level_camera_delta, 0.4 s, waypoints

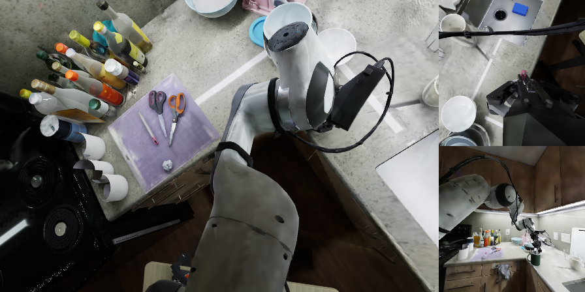R 137 713 164, 37 90 -24, -56 1 -83, 12. Camera 852, -25 96 15, 97 26 0

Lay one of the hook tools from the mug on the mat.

R525379482499500501488
